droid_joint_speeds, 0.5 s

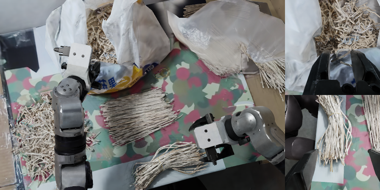R joints -7 -65 6 -32 14 27 74, 170 -131 106, -5 59 -81, 100 8 0, 69. L joints -54 13 -3 11 5 71 -31, 418 77 120, 65 -38 -66, -48 -87 2, 26. Camera 80 22 989, 26 -6 -97, -21 -98 0

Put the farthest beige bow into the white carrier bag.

[0.00, 0.00, 0.00, 0.00, 0.00, 0.00, 0.00, 0.15, -0.10, -0.11, 0.03, 0.52, 0.01, -0.38, 0.12, 0.70]
